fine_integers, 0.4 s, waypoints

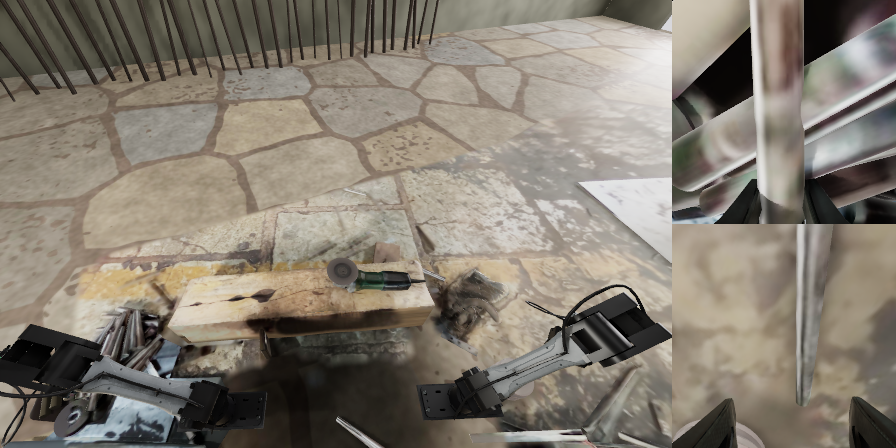R 123 -683 91, 2 -1 -100, -64 -77 -1, 55. L 99 742 64, 0 -3 -100, 98 -20 1, 20. Camera -102 43 1002, 65 -4 -76, -4 -100 2
12311,-68340,9075,29556,-10598,371,5461,9886,74199,6407,24174,19643,-322,1971

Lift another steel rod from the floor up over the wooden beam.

11731,-68522,7515,29487,-11027,-14,5458,10400,74729,6344,24112,19834,122,0
